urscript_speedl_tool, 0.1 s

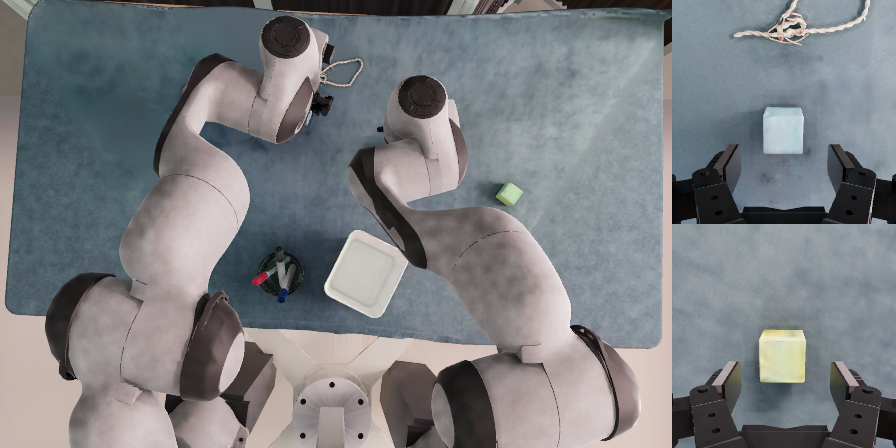R 124 1102 243, 0 100 0, 15 0 -99, 58. L -73 1080 323, -1 100 0, 94 0 -35, 57. Camera 1170, 0 100 8, 100 0 0

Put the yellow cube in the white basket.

speedl(in_tool([0.001, -0.003, 0.096, 0.00, 0.00, 0.00]), a=5) # right
rq_move(82) # right
speedl(in_tool([0.000, 0.000, 0.000, 0.00, 0.00, 0.00]), a=5) # left
rq_move(82) # left
